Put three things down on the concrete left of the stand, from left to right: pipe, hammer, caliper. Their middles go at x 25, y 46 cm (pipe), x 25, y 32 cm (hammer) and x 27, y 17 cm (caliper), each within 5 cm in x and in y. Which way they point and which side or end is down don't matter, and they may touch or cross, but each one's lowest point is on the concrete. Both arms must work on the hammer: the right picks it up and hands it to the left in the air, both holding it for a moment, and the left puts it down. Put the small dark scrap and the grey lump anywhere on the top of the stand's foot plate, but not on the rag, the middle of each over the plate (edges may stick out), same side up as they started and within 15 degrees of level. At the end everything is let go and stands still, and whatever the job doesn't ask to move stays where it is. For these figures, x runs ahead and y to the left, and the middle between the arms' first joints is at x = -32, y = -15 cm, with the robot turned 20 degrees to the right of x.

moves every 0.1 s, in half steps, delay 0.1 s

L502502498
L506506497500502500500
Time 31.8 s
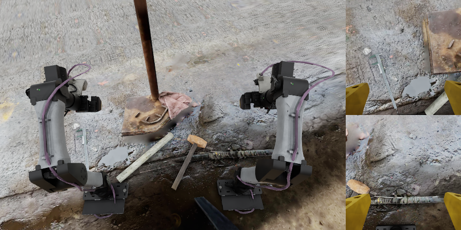C557 R586658366497590544600501505094 L406655358494589544600504506095

L515514490498506500495
L522520485500510502495
L536526478500518502494
L543528475502522504500
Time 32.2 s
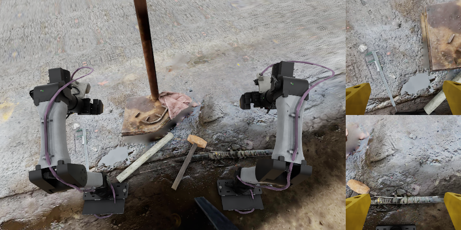C557 R586658366497590544600501505094 L408659356496591541600503503090

L551534472502526504495
L555540472503528506500
L555544472503528506494
L553544474505528506500
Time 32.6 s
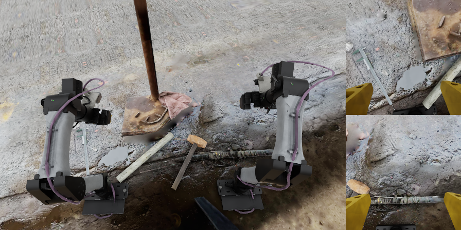C557 R586658366497590544600501505094 L417667350501593538599503490084

L552544476505528506494
L552544476504526504500
L552544476502526504495
L552544476502524504500
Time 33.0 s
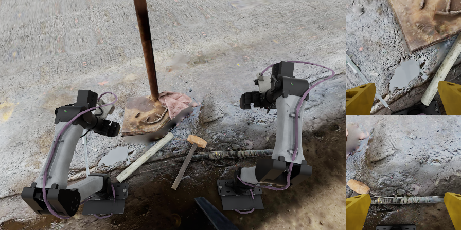C557 R586658366497590544600501505094 L426676344506594534596504473077

L552546476502524504495
L554546476502522502500
L554546476502520502495
L554546478502520502500
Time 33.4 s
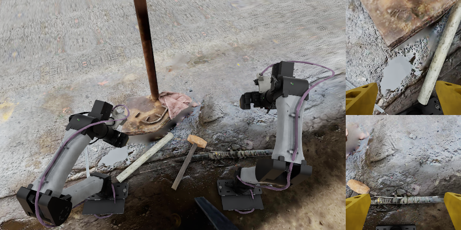C557 R586658366497590544600501505094 L435685338509595530590505457072

L554548478502520500494
L554548478502518500500
L552546480502518500495
L551538484504516498500
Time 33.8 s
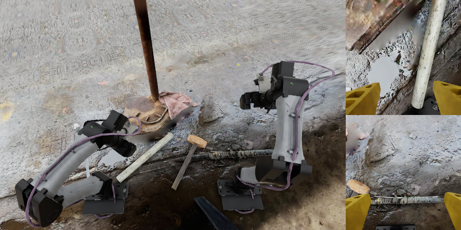C557 R586658366497590544600501505094 L444694332512596525582505443066

L539528491504510498500
L534524496504506498500
L528520499504506500500
L524520497502506500500
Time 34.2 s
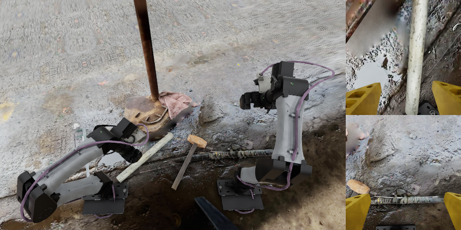C557 R586658366497590544600501505094 L451700329514596523576504435064

L520516498
L514512500502502498500
L512510501
L512510501502502500500
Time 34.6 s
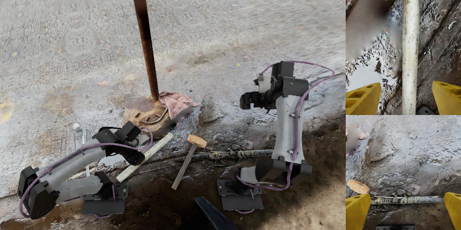C557 R586658366497590544600501505094 L453703327515596522574504433064

L516510496
L516512496502504500500
L512510499
L506506503
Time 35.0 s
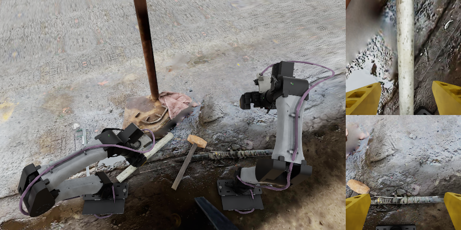C557 R586658366497590544600501505094 L455704326516596521572504431064

L505502506
L503500506
L500500504
hold
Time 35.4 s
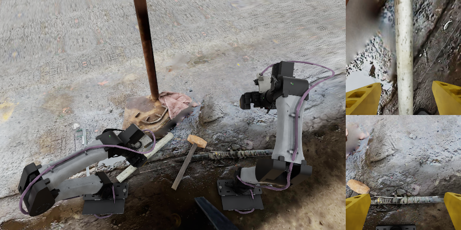C557 R586658366497590544600501505094 L456705326516596521572504430064

hold
hold
hold
hold
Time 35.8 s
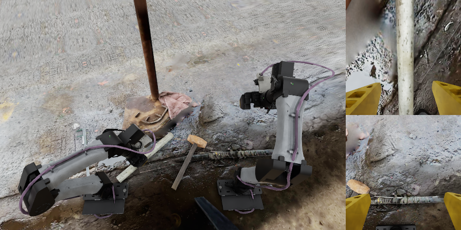C557 R586658366497590544600501505094 L456705327516596522572504431064

L502514502
L504526504
L509548507
L511558511
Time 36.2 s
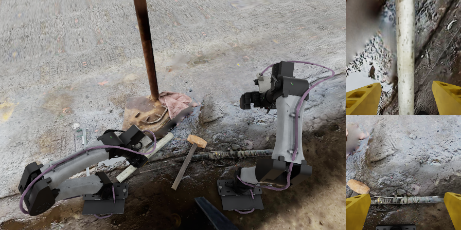C557 R586658366497590544600501505094 L456708326515596522572504431064

L514544513
L516534516
L520526518505500493500
L516530516504500496500
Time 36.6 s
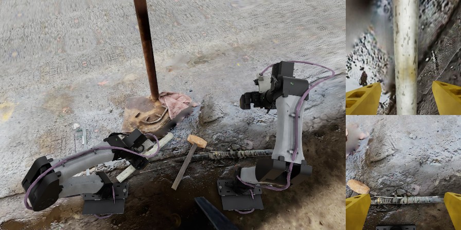C557 R586658366497590544600501505094 L456716327514597521572505431064

L514528513
L511518511
L511514511
L509512509
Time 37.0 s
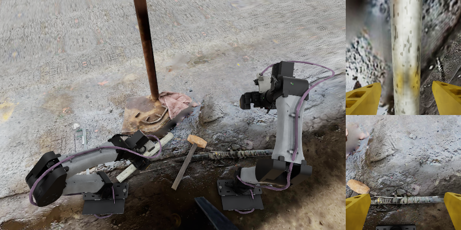C557 R586658366497590544600501505094 L458721328514597521572505431064

L507516507
L507516505
L507516505
L507510505
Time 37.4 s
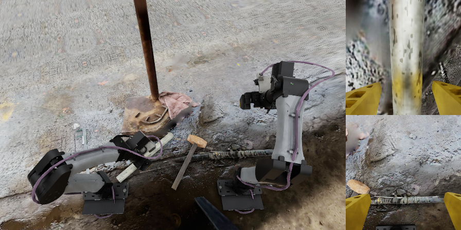C557 R586658366497590544600501505094 L458724329515597522572504431064

L504504504
L504500504
hold
hold
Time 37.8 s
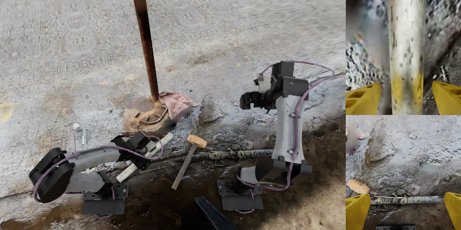C557 R586658366497590544600501505094 L459724329515596522572504431064

hold
L500502498500502500460
L500502498500502500460
L500502498500502500460
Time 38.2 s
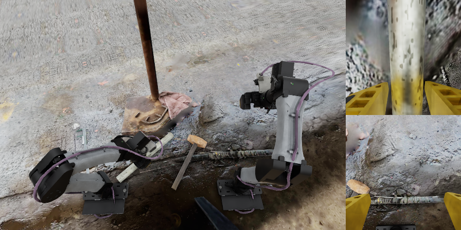C557 R586658366497590544600501505094 L459724329515596522572504431040

L500500498500500500467
L500500498500500500467
L500500498500500500467
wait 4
L500486498
L500472498
L500450500
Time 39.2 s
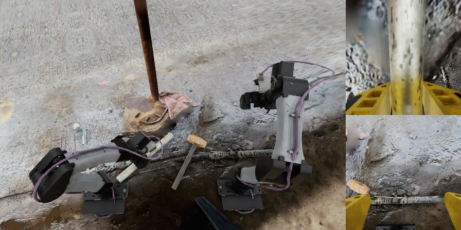C557 R586658366497590544600501505094 L459724329515596523572505431034

L500428500
L504406502
L511390509
L514382513503500494490
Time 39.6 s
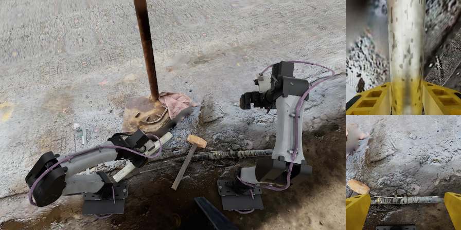C557 R586658366497590544600501505094 L457717328512597521572506431034

L511382511503500494490
L504390514502496496490
L496396519502494496490
L490406533502490496490
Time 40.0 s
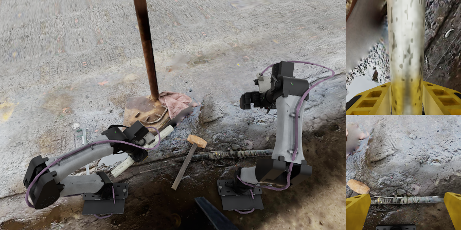C557 R586658366497590544600501505094 L459702330513597521572505431034

L483414546502486496490
L477426561502482498490
L474434569502482498490
L468438576504482496490
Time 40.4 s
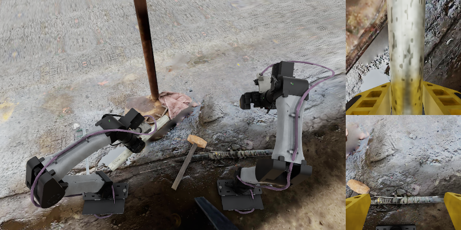C557 R586658366497590544600501505094 L455693336510597521579505439034

L465440579506482495490
L463440577507482495490
L460440575507484495490
L454440572507484495490
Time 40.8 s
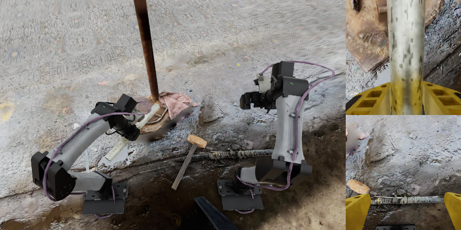C557 R586658366497590544600501505094 L448687347506597521587505450034

L450442570507484495490
L445444567507484495490
L443446565507484495490
L439448561507484495490
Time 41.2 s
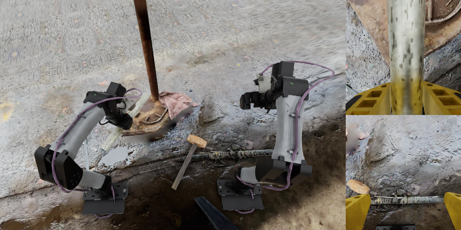C557 R586658366497590544600501505094 L439682356504598522592505462034

L434450558507484495490
L432450554508486497490
L429452550508486497490
L427454547510486497490
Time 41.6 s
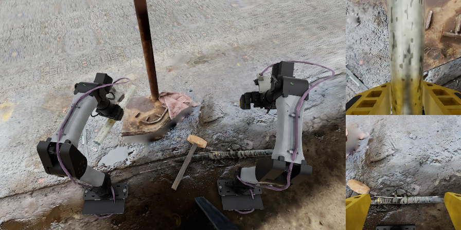C557 R586658366497590544600501505094 L427679364501598522596505473034

L424456543510486497490
L422460541510486497490
L422464543510486497490
L422472543510488497490
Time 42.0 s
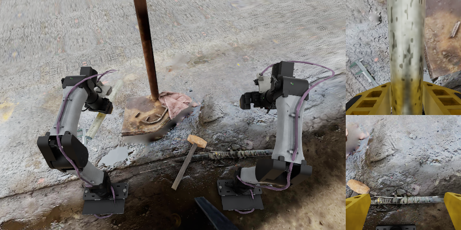C557 R586658366497590544600501505094 L415676369499598522599505484034

L422478543510488497490
L420482543510488497490
L419486546510490499490
L418488544512490499490
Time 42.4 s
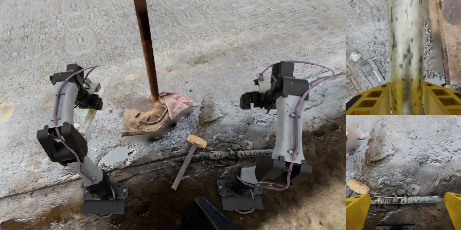C557 R586658366497590544600501505094 L402677374497598520600504494034

L416490542512490499490
L414490540514490500490
L410488541516490500490
L410490537516490502490
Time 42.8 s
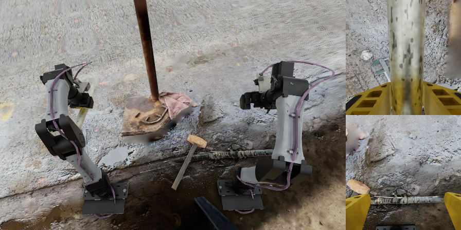C557 R586658366497590544600501505094 L389681377496598518600503503034

L407490535516490502490
L407492531516490502490
L406492527516490502490
L404494523517490504490
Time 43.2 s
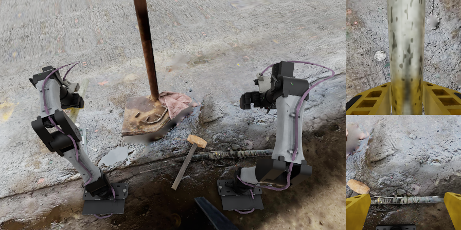C557 R586658366497590544600501505094 L375684378495598518599503511034

L404494519515490504490
L403494517515492504490
L403494513517492504490
L404496507517492504490
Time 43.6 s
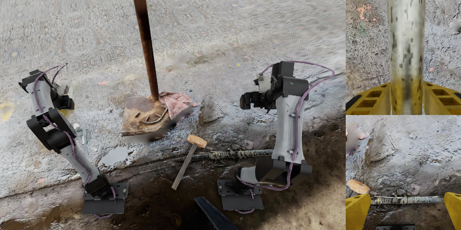C557 R586658366497590544600501505094 L362688378494598518598503519034

L406498503515490504490
L404498503515492506490
L403498501515492506490
L405500495515492506490
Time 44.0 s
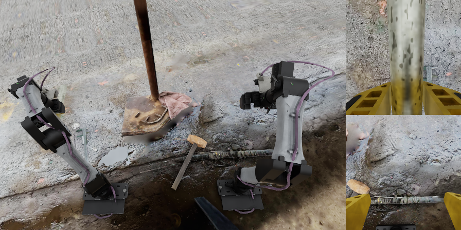C557 R586658366497590544600501505094 L349693375492598517596503526034

L404500491515492506490
L406500487515492506490
L406500487515492506490
L407500482515492506490
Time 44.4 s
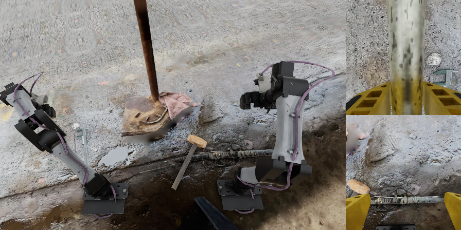C557 R586658366497590544600501505094 L336698370491598517594503533034

L409502480515492508490
L411502476515492508490
L410504474513492509490
L412504474513492509490
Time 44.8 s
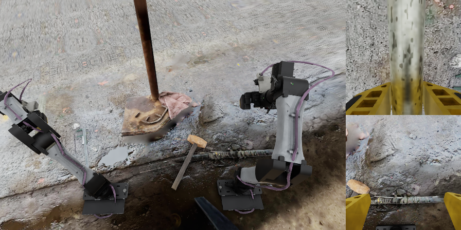C557 R586658366497590544600501505094 L325703363490598517592502540034

L414506474513492509490
L425510480513494509490
L432512488513496509490
L442516501513500509490
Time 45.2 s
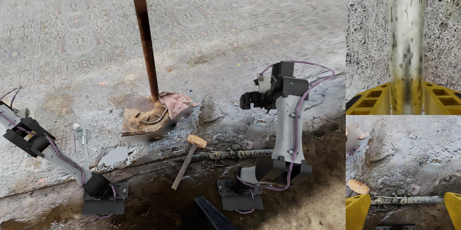C557 R586658366497590544600501505094 L316709356489598516589503546034

L449518512515502508490
L456520521515504510490
L459522525515502510490
L463526524513502509490
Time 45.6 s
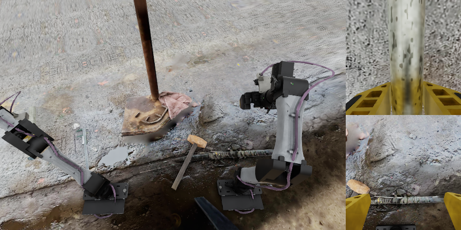C557 R586658366497590544600501505094 L311715356488598517588503547034

L468532522511502507490
L474530519511502505490
L478524519510502503490
L478514519511502505490
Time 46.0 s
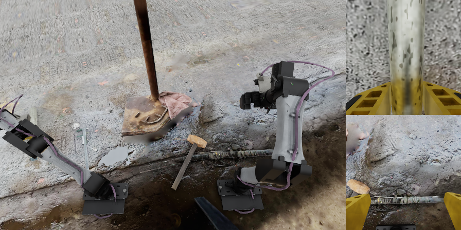C557 R586658366497590544600501505094 L309721357487598518588503547034

L478512519509502505490
L480512516508502503490
L483516512506502501490
L483518510
